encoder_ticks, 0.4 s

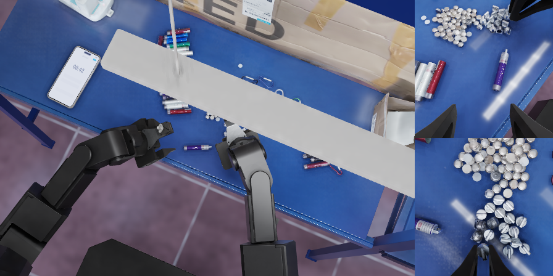R joints -35 10 33 -72 -28 17 74, 526 -51 43, 30 29 -91, 71 -71 1, 11. L joints 17 -15 -16 95 26 -30 -63, 461 96 79, 50 -49 -71, -73 -68 -5, 50. Camera 207 -108 1387, 22 9 -97, 40 -92 1
1645,2161,2426,1228,1730,2241,2885,11,2241,1882,1868,3125,2339,1707,1326,50

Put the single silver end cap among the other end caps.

1666,2177,2429,1234,1726,2256,2857,0,2359,1890,1785,2997,2424,1605,1250,35
